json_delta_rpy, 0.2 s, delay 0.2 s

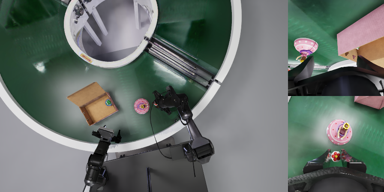R 356 -159 112, 2 49 -87, 90 36 23, 24. L 280 128 156, 58 -29 -76, 50 87 4, 80. Camera 380 -85 1189, 4 -2 -100, -26 -97 1

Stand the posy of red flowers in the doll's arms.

{"right": {"position": {"x": 1.6, "y": 13.1, "z": 2.7}, "rotation": {"roll": 1.3, "pitch": 4.0, "yaw": -5.6}, "grip": 0.26}}
